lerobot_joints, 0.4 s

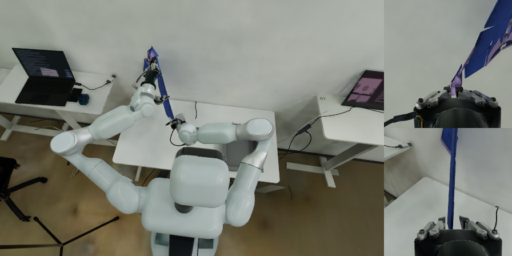R joints 45 73 -85 108 132 -4 50, 532 127 317, 64 38 -67, 51 -86 0, 31. L joints -51 -31 68 -113 54 27 52, 674 233 681, 100 4 2, -2 79 -62, 10. Camera -128 -29 1466, 47 3 -88, 11 -99 2
{"right_j1.pos": 45.3, "right_j2.pos": 73.2, "right_j3.pos": -84.7, "right_j4.pos": 108.0, "right_j5.pos": 132.4, "right_j6.pos": -4.2, "right_j7.pos": 49.5, "right_grip.pos": 35, "left_j1.pos": -51.3, "left_j2.pos": -31.0, "left_j3.pos": 68.3, "left_j4.pos": -112.7, "left_j5.pos": 54.1, "left_j6.pos": 26.9, "left_j7.pos": 51.6, "left_grip.pos": 11}

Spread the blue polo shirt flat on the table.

{"right_j1.pos": 45.3, "right_j2.pos": 73.2, "right_j3.pos": -84.7, "right_j4.pos": 108.0, "right_j5.pos": 132.3, "right_j6.pos": -4.3, "right_j7.pos": 49.5, "right_grip.pos": 0, "left_j1.pos": -51.3, "left_j2.pos": -31.0, "left_j3.pos": 68.3, "left_j4.pos": -112.7, "left_j5.pos": 54.1, "left_j6.pos": 26.9, "left_j7.pos": 51.6, "left_grip.pos": 0}
